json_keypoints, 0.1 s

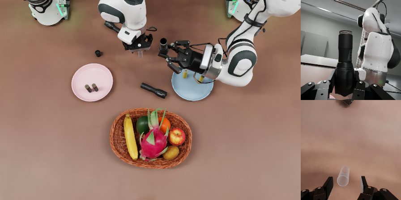R 251 -42 60, 1 -1 -100, 19 -98 1, 57. L 384 68 274, -25 -94 24, -94 30 17, 38. Camera 856 33 1050, -33 -2 -94, 0 100 -2
{"right": {"points": [249.9, -40.4, 180.5, 243.5, -3.9, 60.0, 257.9, -80.0, 61.0]}, "left": {"points": [414.8, 180.3, 245.8, 357.3, 76.3, 279.2, 411.7, 59.2, 269.5]}}

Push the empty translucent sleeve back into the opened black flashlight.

{"right": {"points": [251.9, -33.6, 173.5, 244.8, 3.8, 53.3, 258.9, -72.4, 53.7]}, "left": {"points": [414.7, 180.2, 246.0, 375.0, 70.6, 276.2, 393.9, 64.7, 272.9]}}
